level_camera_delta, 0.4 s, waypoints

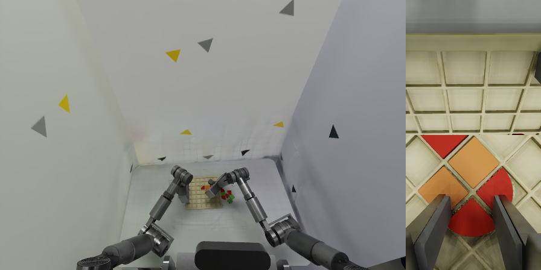R 37 1239 608, -31 92 25, 66 2 76, 26. L -106 1244 571, 14 99 1, -7 0 100, 80. Camera 1262, -1 76 65, 100 1 0

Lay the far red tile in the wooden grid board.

R499500500500500500514 L500500500500500500501
